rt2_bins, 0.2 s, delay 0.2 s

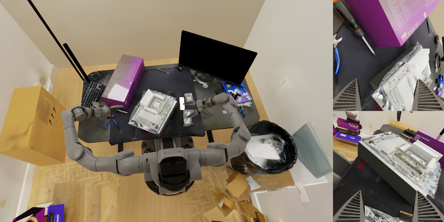R 492 -171 131, 8 79 -61, 94 14 30, 105. L 504 373 188, 35 -55 -76, 39 -65 65, 119. Camera -196 29 1476, 46 -3 -89, -9 -100 -2

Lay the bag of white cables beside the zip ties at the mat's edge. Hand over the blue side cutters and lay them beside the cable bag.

0 127 124 123 105 121 163 29 125 139 111 149 138 111 3
